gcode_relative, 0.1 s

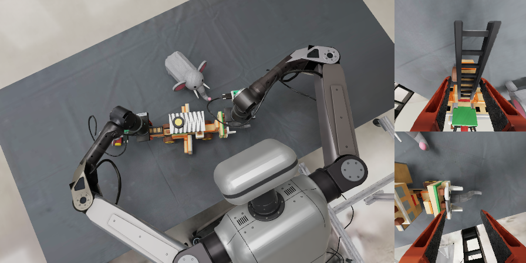R 321 -127 169, 2 -1 -100, -41 -91 0, 62. L 458 178 109, -10 -22 -97, 91 -41 0, 48. Camera 151 139 1281, 18 -10 -98, -49 -87 0

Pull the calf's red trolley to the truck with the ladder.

T1 G91 G1 X0.0 Y0.0 Z0.0 A0.0 B0.0 C0.0 S62.0
T2 G91 G1 X-0.7 Y-0.1 Z-0.8 A0.1 B0.0 C-0.1 S47.9
